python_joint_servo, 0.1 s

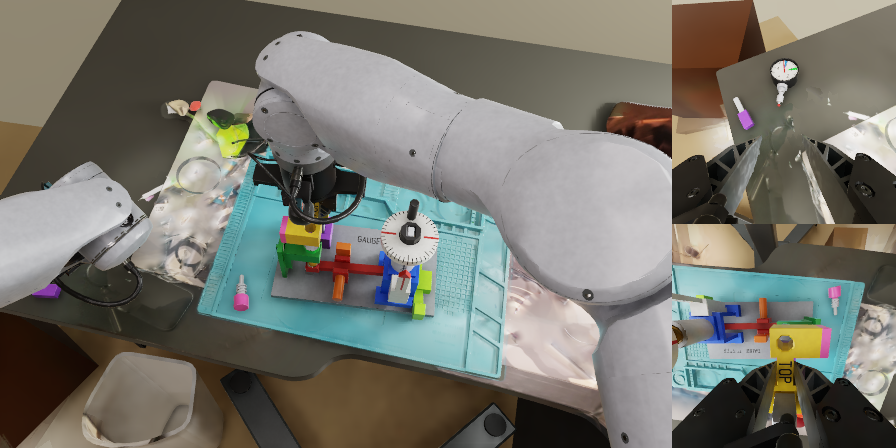R joints 11 -105 -32 -51 19 -31 67, 442 129 144, 2 0 -100, -2 100 0, 16. L joints -3 -12 31 -110 -143 -16 74, 361 453 86, 18 50 -85, 89 -46 -8, 47. Camera 83 40 790, 47 7 -88, 16 -99 0
right.servo_j([0.189, -1.826, -0.566, -0.897, 0.323, -0.549, 1.169])
right.gripper.move(0.016)
left.servo_j([-0.054, -0.206, 0.533, -1.914, -2.504, -0.279, 1.289])
left.gripper.move(0.047)

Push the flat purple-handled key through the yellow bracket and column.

right.gripper.move(0.000)
left.servo_j([-0.005, -0.251, 0.552, -1.884, -2.512, -0.468, 1.320])
